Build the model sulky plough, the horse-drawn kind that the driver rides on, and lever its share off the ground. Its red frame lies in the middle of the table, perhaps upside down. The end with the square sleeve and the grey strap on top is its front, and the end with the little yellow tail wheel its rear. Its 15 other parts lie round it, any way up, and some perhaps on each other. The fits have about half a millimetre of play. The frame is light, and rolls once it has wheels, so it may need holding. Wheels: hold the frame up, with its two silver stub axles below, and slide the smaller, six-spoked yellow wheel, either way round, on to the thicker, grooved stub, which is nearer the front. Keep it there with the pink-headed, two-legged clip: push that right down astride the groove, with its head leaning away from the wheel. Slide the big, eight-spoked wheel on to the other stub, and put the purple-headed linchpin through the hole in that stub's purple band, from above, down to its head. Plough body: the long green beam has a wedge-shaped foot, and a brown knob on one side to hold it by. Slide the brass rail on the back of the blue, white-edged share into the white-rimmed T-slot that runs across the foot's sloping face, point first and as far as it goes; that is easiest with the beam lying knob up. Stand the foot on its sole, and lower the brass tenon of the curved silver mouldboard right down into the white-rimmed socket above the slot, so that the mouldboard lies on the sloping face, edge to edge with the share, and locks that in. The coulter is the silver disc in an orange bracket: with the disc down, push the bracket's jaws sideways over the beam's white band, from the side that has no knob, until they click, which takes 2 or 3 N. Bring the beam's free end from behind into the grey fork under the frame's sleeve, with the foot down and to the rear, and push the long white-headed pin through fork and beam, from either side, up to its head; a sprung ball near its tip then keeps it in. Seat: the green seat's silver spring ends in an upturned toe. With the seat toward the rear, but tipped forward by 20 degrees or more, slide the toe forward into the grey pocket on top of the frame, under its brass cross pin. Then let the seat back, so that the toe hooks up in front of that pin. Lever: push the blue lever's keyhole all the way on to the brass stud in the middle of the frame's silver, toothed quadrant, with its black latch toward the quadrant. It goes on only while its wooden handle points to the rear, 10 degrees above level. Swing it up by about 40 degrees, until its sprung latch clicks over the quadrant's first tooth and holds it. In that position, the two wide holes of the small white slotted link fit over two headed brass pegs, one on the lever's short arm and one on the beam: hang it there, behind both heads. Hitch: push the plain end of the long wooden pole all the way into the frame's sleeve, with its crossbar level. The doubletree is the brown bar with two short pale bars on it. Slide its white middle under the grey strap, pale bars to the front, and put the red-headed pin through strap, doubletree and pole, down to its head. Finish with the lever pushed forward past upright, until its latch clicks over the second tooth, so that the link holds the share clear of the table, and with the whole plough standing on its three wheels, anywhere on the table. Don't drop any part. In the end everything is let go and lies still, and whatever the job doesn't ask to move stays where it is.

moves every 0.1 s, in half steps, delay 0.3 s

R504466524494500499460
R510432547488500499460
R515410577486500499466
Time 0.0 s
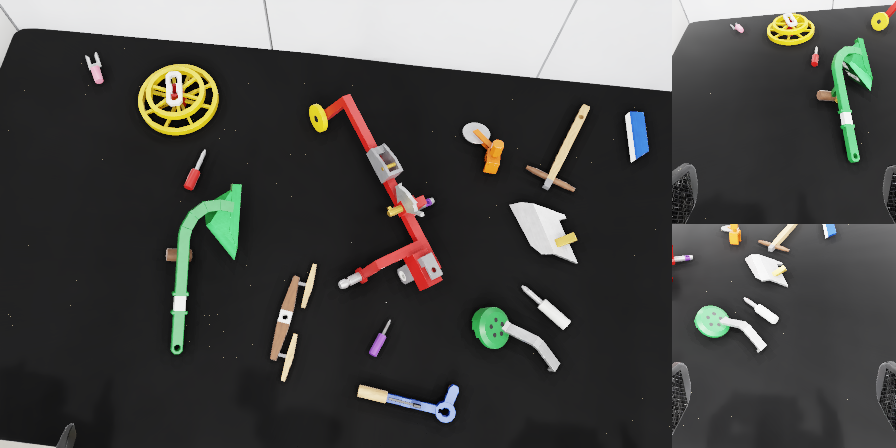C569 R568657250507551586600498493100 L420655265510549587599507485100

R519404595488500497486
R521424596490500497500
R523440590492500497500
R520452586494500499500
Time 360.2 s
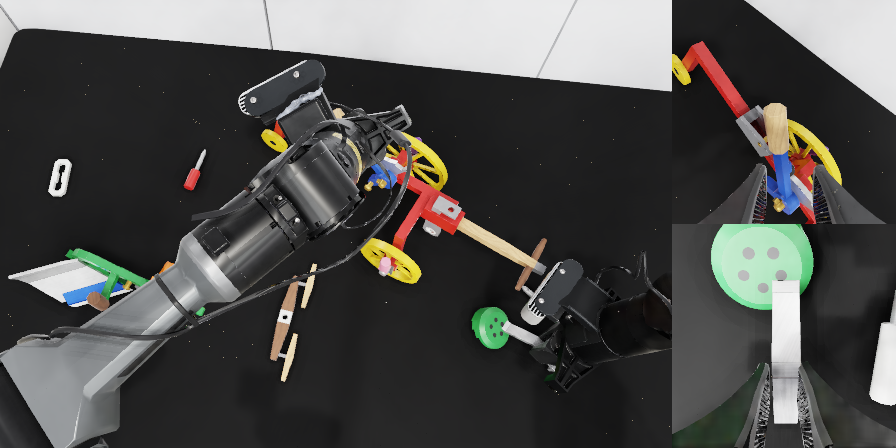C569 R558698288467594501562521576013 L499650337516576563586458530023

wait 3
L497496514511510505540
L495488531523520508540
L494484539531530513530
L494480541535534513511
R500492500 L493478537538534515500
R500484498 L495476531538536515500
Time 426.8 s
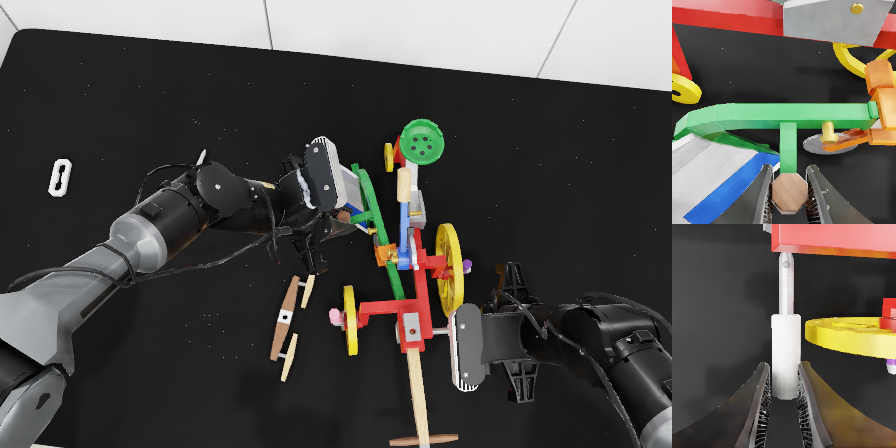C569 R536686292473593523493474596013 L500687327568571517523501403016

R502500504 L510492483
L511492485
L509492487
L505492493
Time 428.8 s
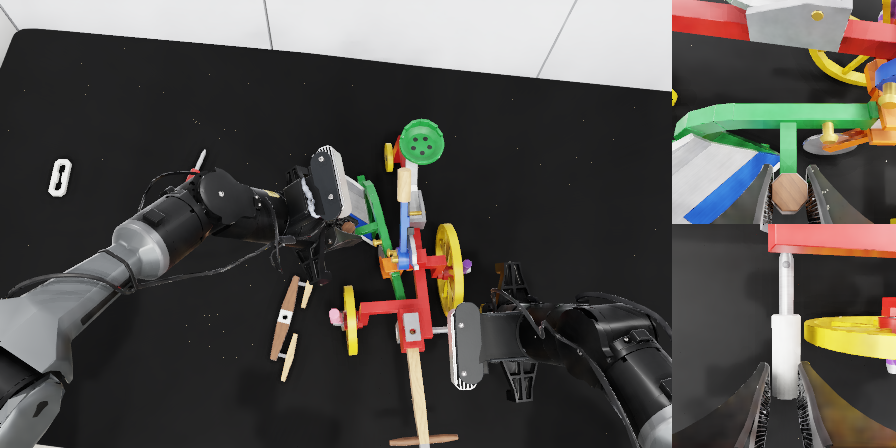C569 R536686292473594523494474596013 L502686322569571513521498402016

L501498508
L501498508
L499498506
hold
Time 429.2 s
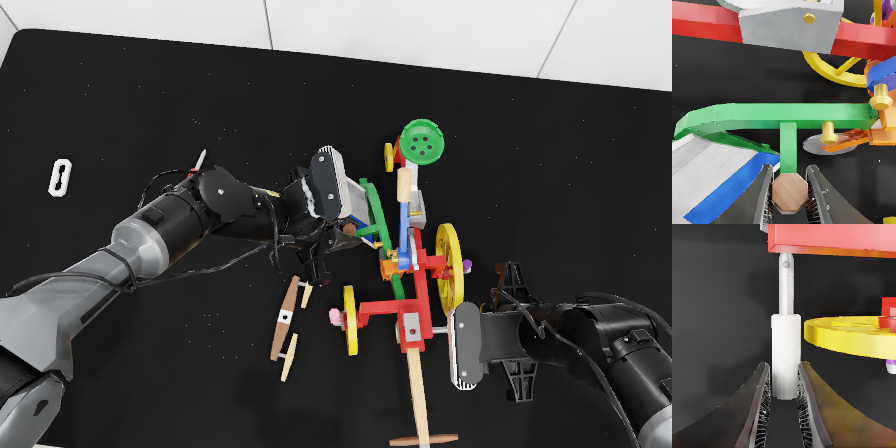C569 R536686292473594523494474596013 L502686322570571512520497402016

hold
hold
hold
hold
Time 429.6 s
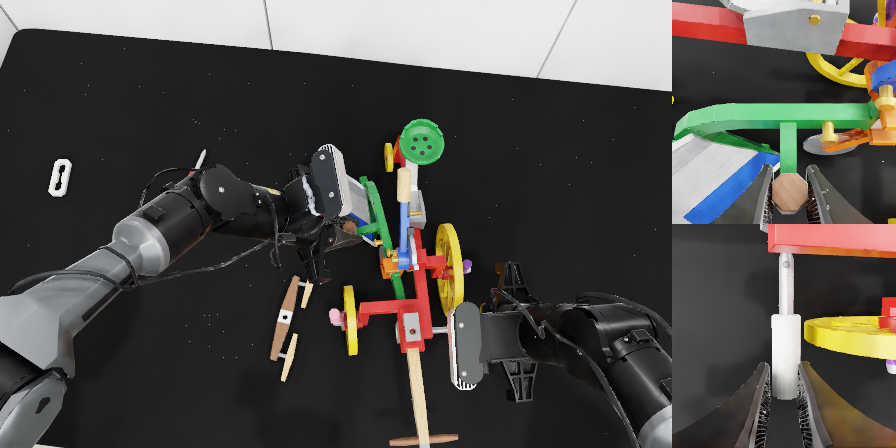C569 R536686292473594523494474596013 L502686323570571512520497402016

hold
L502500498502500502490
L502498496504500504490
L501498494
L503498490
L503498490
L501500490
L499500490
L499500492
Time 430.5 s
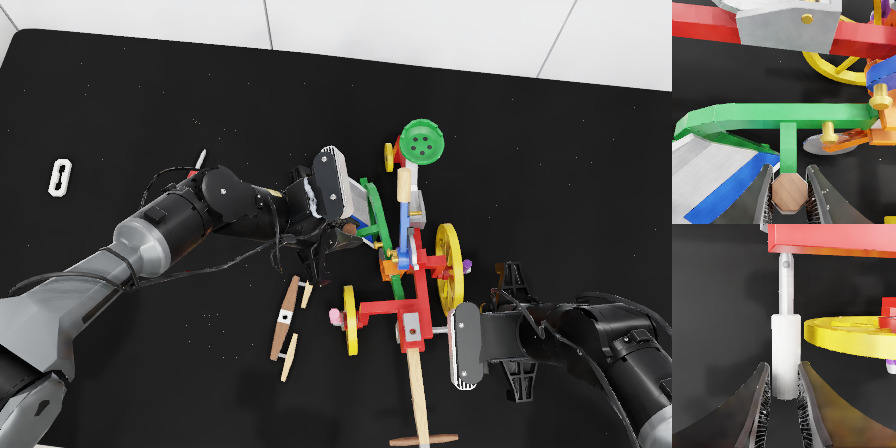C569 R536686292473594523494474596013 L502686322569572511519498402016

L497500492
L495500492
L495500492
L495500494
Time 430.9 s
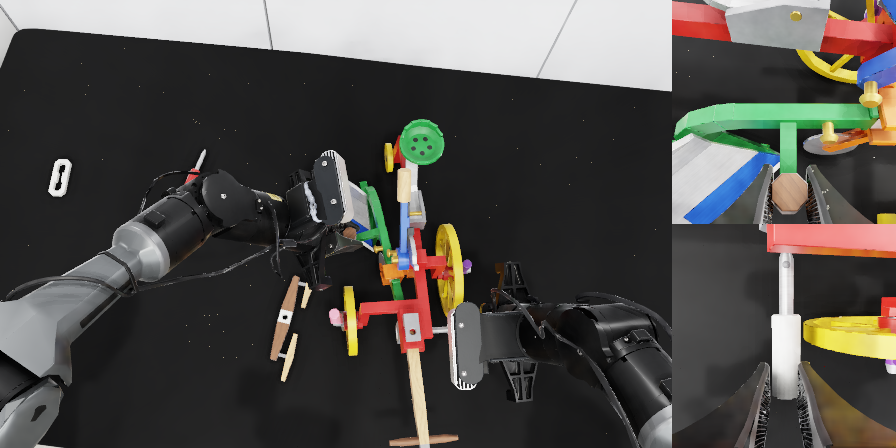C569 R536686292473594523494474596013 L502686321569572511519498402016

L498500496502502500490
L502500498502506500490
L504498500502508500490
L506498501502508500490
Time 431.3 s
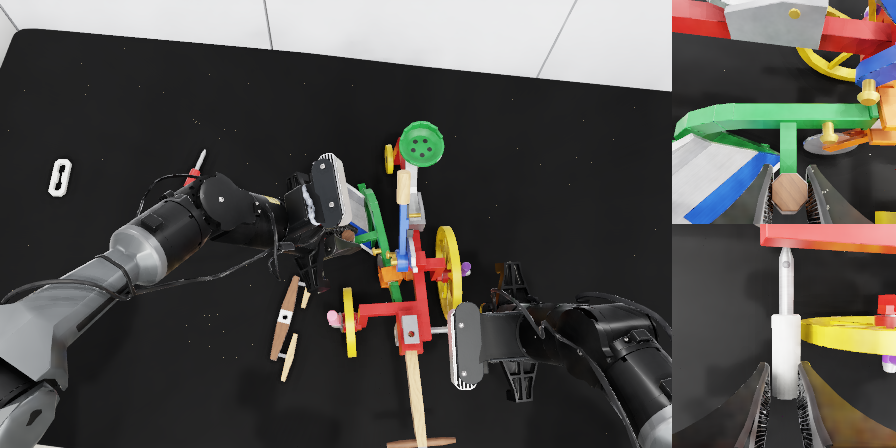C569 R536686292473594523494474596013 L502686320568572512519498402016

L508500501502508500490
L506502501502508502490
L506504501500508502490
L506504501500510502490
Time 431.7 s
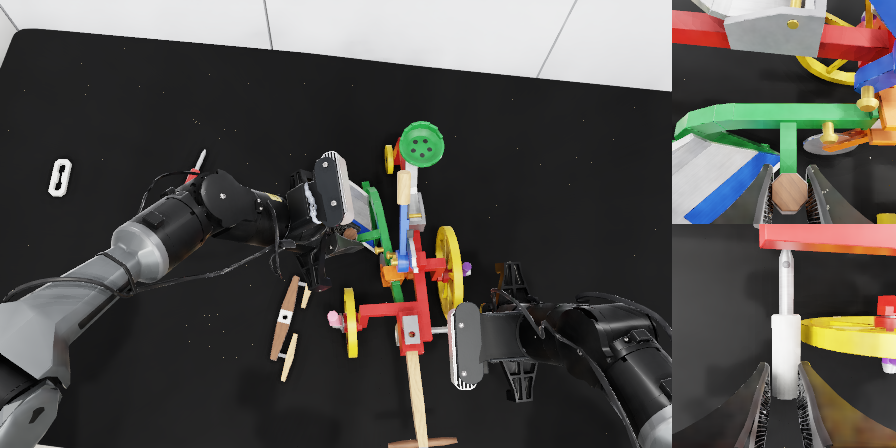C569 R536686292473594523494474596013 L502685320569571511517499401016

L506502501500508500490
L506502501500508500490
L506502501502508500490
L506502499502508500490
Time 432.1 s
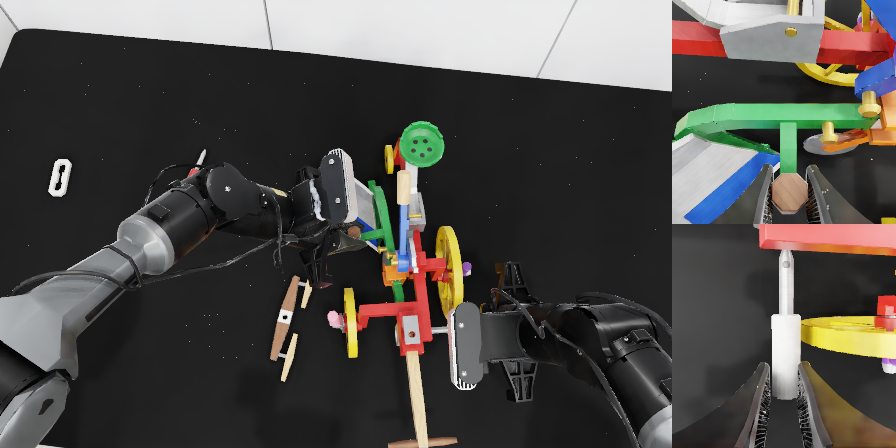C569 R536686292473594523494474596013 L504686321569572508513499401016

L508504495500508500490
L507504493500508502490
L505502493500506502490
L505502493
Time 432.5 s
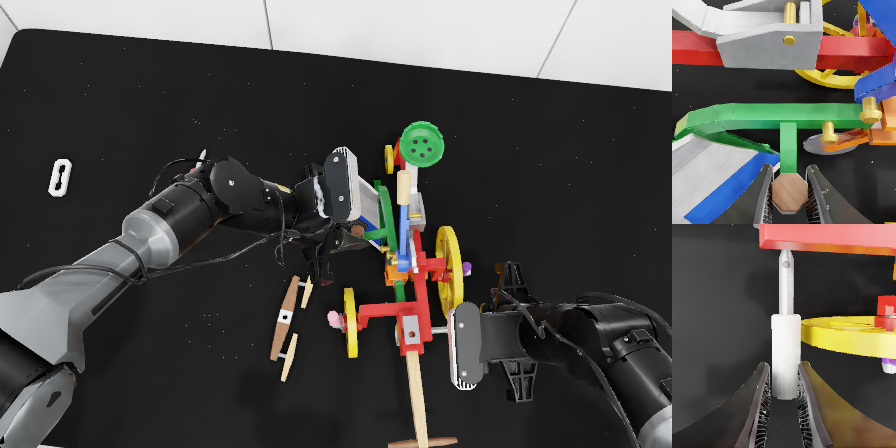C569 R536686292473594523494474596013 L505686321570572506509499400016

L503502494
L503504494
L503504494
L503504494
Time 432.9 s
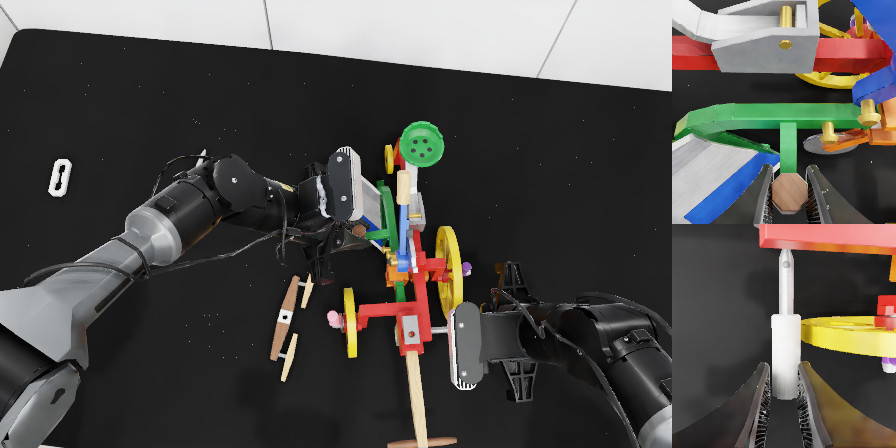C569 R536686292473594523494474596013 L505686321569572505507499400016

L503502494
L502502496
hold
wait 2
L501502494500500498490
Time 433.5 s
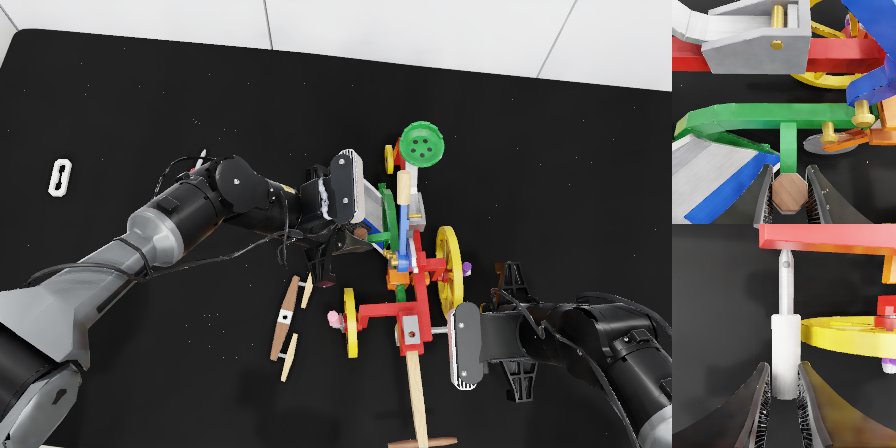C569 R536686292473593523494474596013 L505686320569572503506499400016

L501502488
L501502490
L501502488502500496490
L501504486
L499502488
L499500494
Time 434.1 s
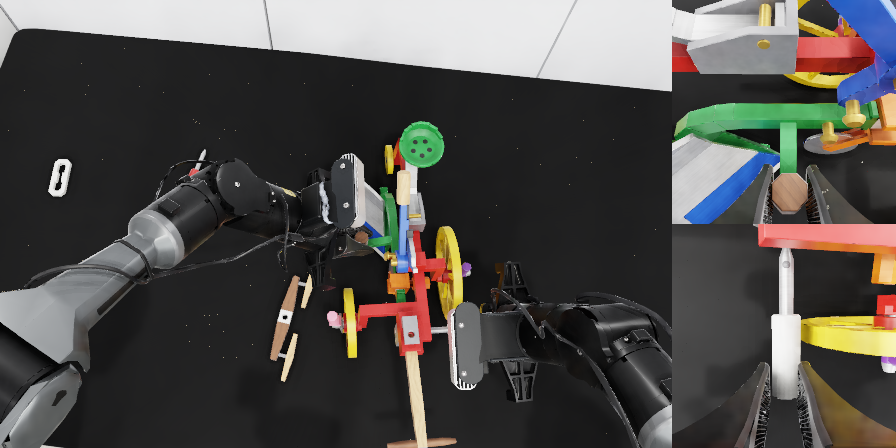C569 R536686292473593523494474596013 L506686319570572502505499400016

hold
hold
hold
hold
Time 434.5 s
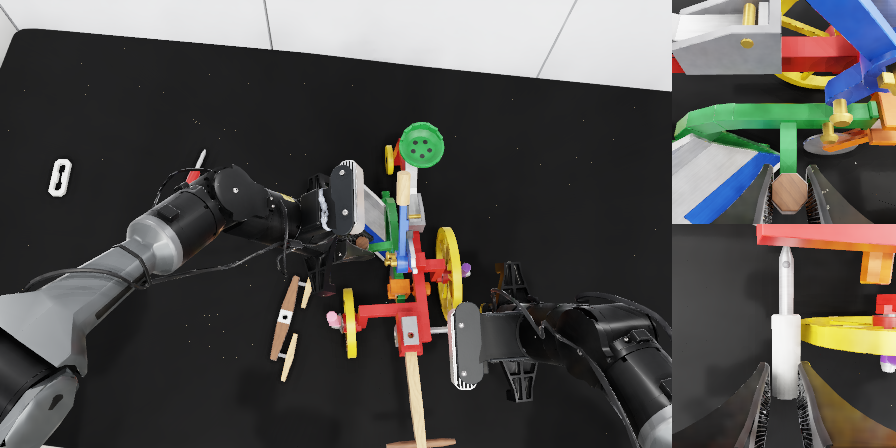C569 R536686292473593523494474596013 L506687318571571502504499400016

hold
hold
hold
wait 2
R500500496
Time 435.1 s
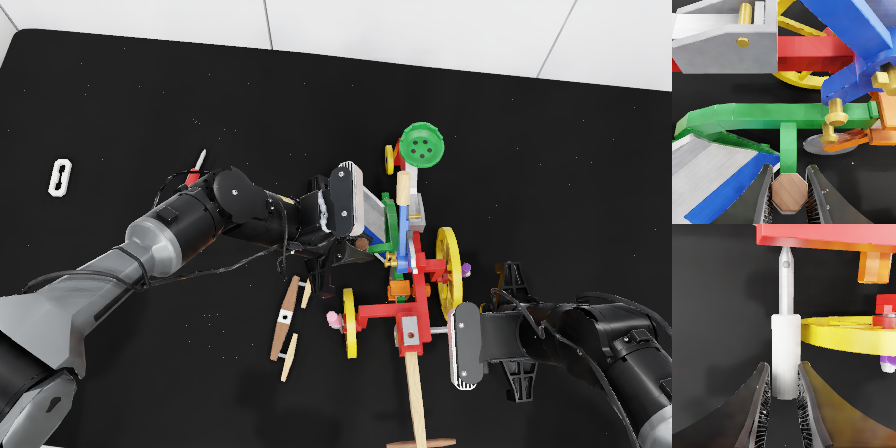C569 R536686292473593523494474596013 L506687317571571503505499400016

R498500496
R497500494
R497500492
R497500492
R495500494
R495500494
R495500494
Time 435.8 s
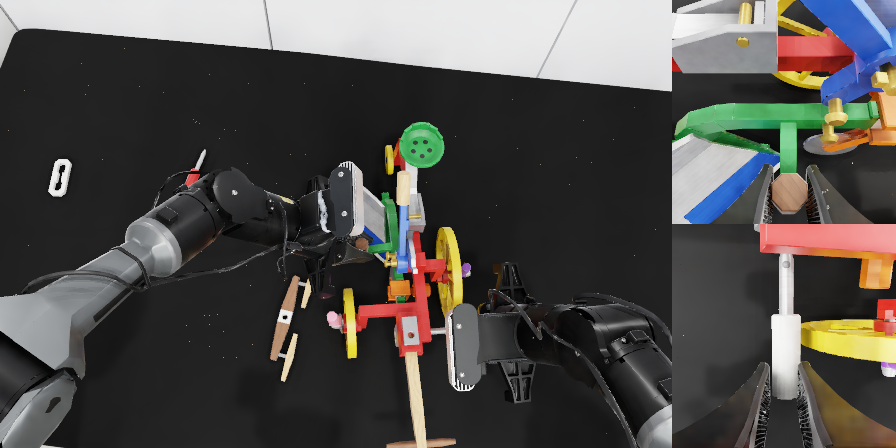C569 R535686292473593523494474596013 L506687317571571503505499400016

R497500494
R500500496
R502500496
R502500496
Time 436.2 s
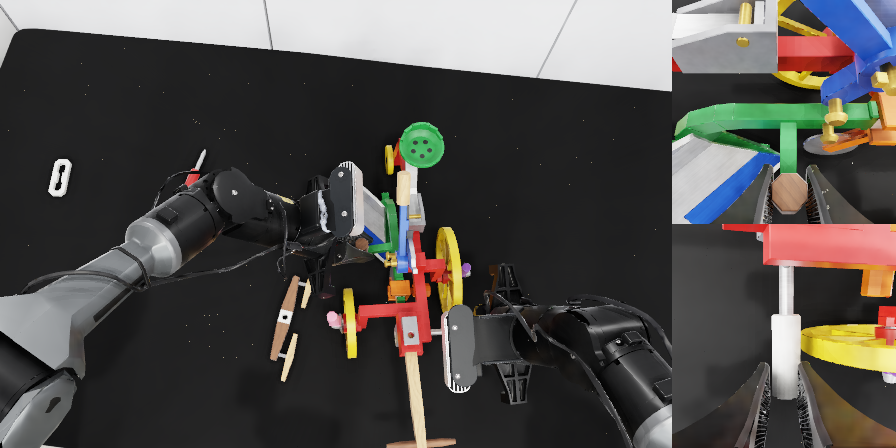C569 R535686292473594523494474596013 L506687317571571503505499400016

R502500496
R502500496
R502502496
hold
hold
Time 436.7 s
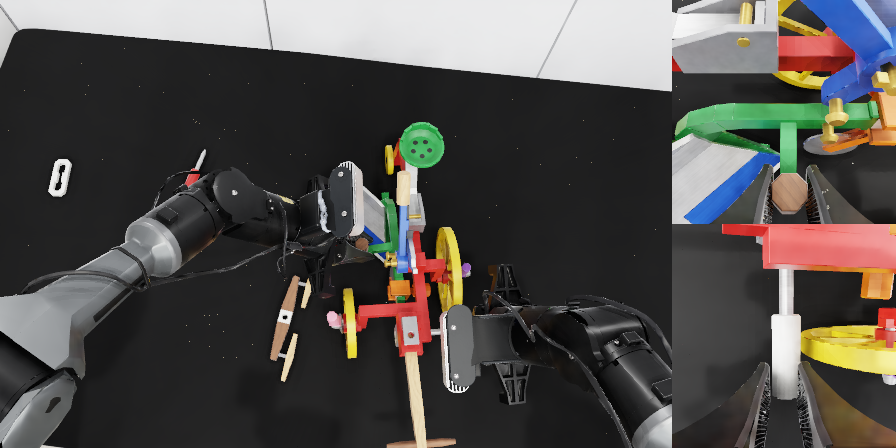C569 R534686292473594523494474597013 L506687317571571503505499400016

hold
hold
hold
R498500500
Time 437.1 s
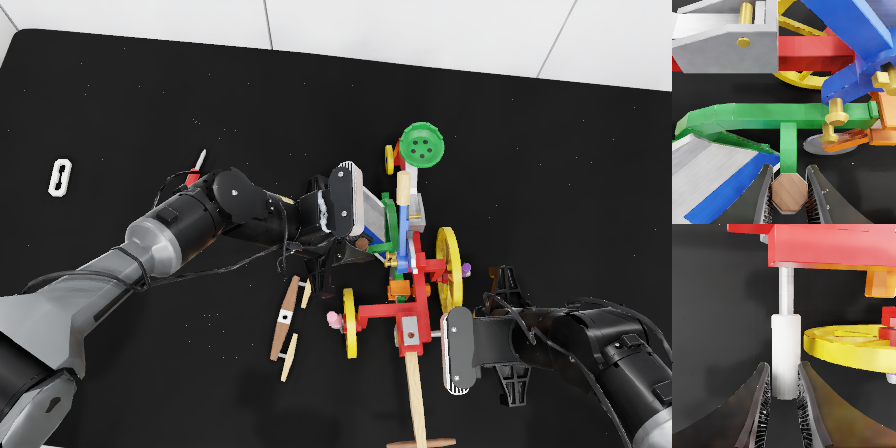C569 R534687291473594523494475597013 L506687317571571503505499400016

R496500500
R496500498
R494500501
R494500501
R494500501
R494500501
R494500501
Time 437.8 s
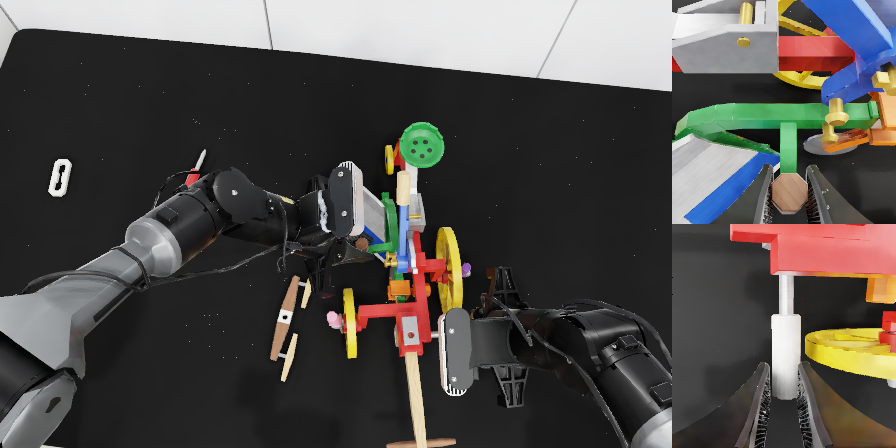C569 R534686291473593523494474597013 L506687317571571503505499400016

R494500503
R494500503
R494500503
R496500502
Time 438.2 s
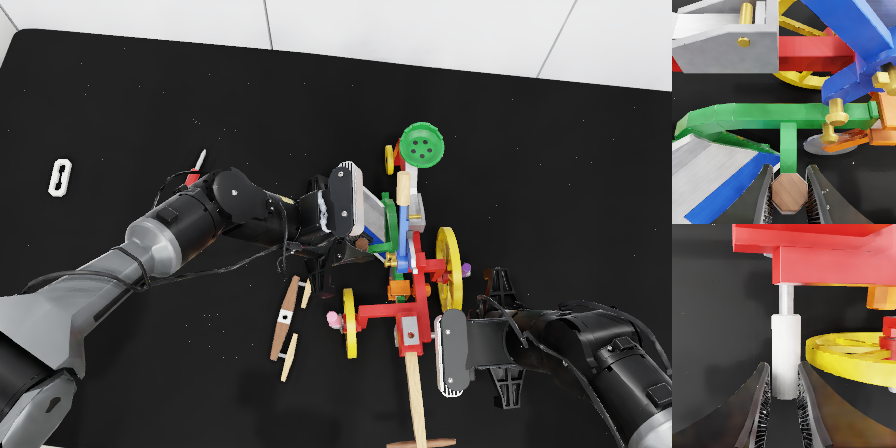C569 R533686291473593523494474596013 L506687317571571503505499400016

hold
hold
hold
hold
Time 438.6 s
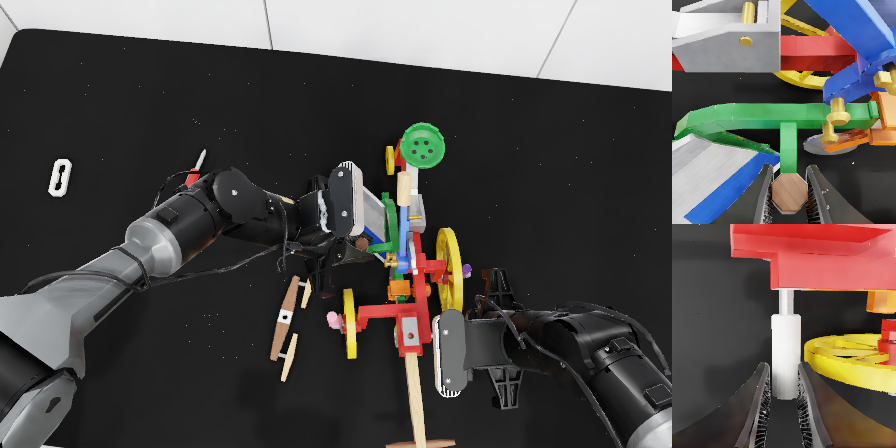C569 R532686291473593523494474596013 L506687317571571503505499400016

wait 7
R498500498
R496500496
R492500497
R492500497500500502490
R490500497
R488500497
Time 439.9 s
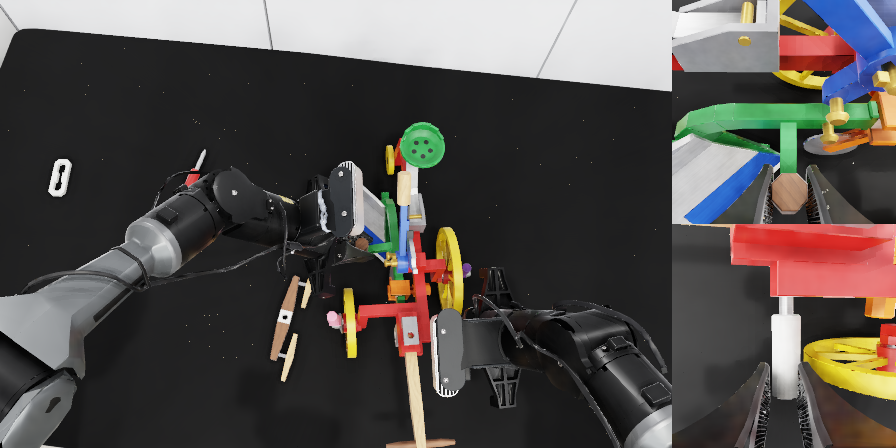C569 R532686291473593523494474596013 L506687317571571503505499400016

R484500498
R484500498
R488500499
R492500499
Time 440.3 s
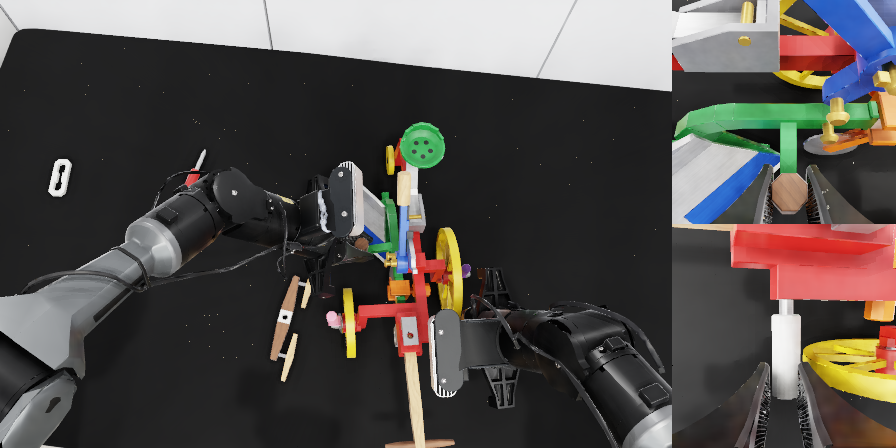C569 R531686291473593523494474596013 L506687317571571503505499400016

R494500499
R496500500
hold
hold
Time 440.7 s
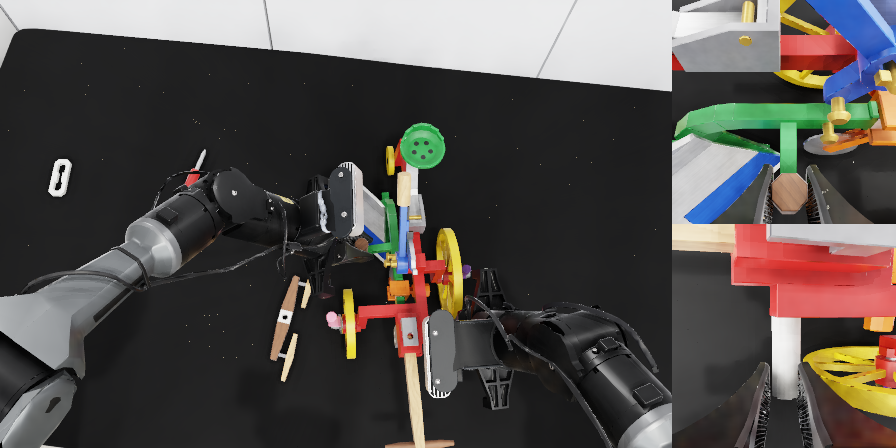C569 R530686291473593523494474596013 L506687317571571503504500400016

hold
R494500499
R490500499
R488500499
R488500499
R488500499
